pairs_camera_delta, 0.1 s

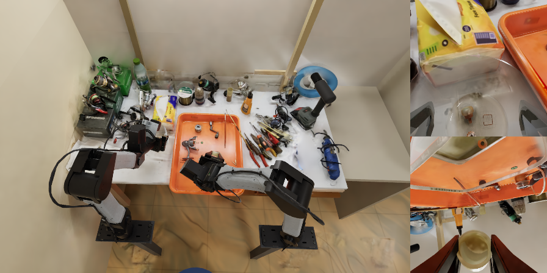R 40 77 956, 19 -46 87, -94 -33 3, 30. L -213 -7 1062, 28 -36 89, 94 28 -18, 81. Camera 960, 0 -53 -85

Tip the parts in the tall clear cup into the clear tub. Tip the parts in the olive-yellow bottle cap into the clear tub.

R: position x=-5 y=-5 z=-5 rotation rx=+0.1 ry=-1.3 rz=+0.0 grip=-5 | L: position x=+0 y=+0 z=+0 grip=-4
